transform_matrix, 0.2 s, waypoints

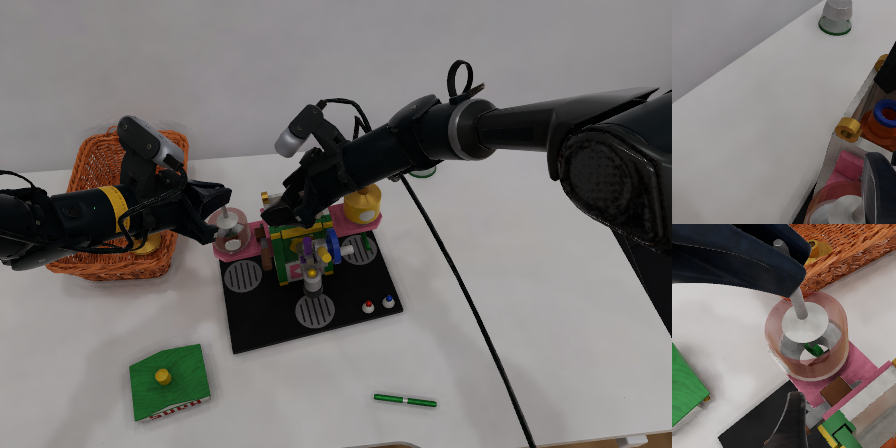R 435 21 193, 18 75 -64, 90 -39 -20, 67. L 433 103 219, 58 -65 -49, -75 -67 1, 6. Camera 8 -5 695, 60 -7 -80, -11 -99 0
right matrix: 0.400 0.898 0.183 0.435 0.538 -0.392 0.746 0.021 0.742 -0.201 -0.640 0.193; gripper: 0.067
left matrix: 0.330 -0.747 0.578 0.433 -0.363 -0.665 -0.653 0.103 0.872 0.006 -0.490 0.219; gripper: 0.006

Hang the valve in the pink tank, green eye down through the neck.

right matrix: 0.400 0.898 0.183 0.435 0.538 -0.392 0.746 0.021 0.742 -0.200 -0.640 0.193
left matrix: 0.326 -0.751 0.574 0.433 -0.372 -0.660 -0.653 0.103 0.869 0.000 -0.495 0.199; gripper: 0.000
